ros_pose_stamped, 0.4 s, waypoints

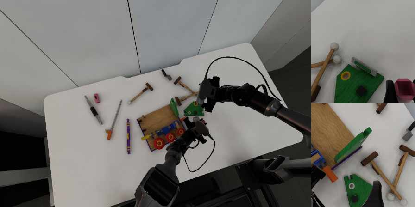R 384 -155 228, 49 30 -82, 80 -53 29, 72. L 275 -157 92, 35 -82 -46, -93 -33 -13, 21. Camera 197 119 916, 29 -10 -95, -33 -94 0
right_pose: {position: {x: 0.3839, y: -0.1551, z: 0.2282}, orientation: {x: -0.820, y: -0.487, z: -0.299, w: 0.004}}
right_gripper: {position: 0.0720}
left_pose: {position: {x: 0.2751, y: -0.1568, z: 0.0915}, orientation: {x: 0.677, y: -0.520, z: 0.455, w: 0.253}}
left_gripper: {position: 0.0212}

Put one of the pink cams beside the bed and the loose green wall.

right_pose: {position: {x: 0.3844, y: -0.1555, z: 0.2283}, orientation: {x: -0.818, y: -0.493, z: -0.298, w: 0.006}}
left_pose: {position: {x: 0.2553, y: -0.1618, z: 0.0730}, orientation: {x: 0.705, y: -0.499, z: 0.421, w: 0.277}}
left_gripper: {position: 0.0000}
